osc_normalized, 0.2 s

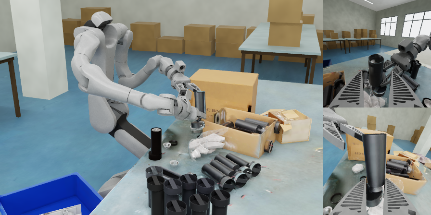R 568 -133 207, 20 87 -45, 98 -15 15, 48. L 516 -60 290, 68 -70 -23, -71 -71 6, 76. Camera 950 -1733 850, -32 88 -34, 94 34 0

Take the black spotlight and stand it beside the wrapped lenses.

[0.000, 0.000, 0.000, 0.000, 0.000, 0.000, 0.41, 0.126, -0.107, -0.046, 0.003, -0.016, 0.000, -0.28]
